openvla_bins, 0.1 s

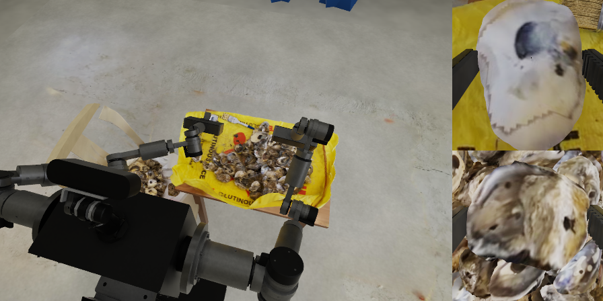R 268 -20 1096, 11 19 98, 95 26 -16, 65. L -71 -141 1249, 19 -24 95, 97 22 -14, 57. Camera 1069, 0 -52 -85

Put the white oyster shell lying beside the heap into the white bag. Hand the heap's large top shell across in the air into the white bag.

128 125 123 128 128 128 68 127 126 123 128 128 128 46
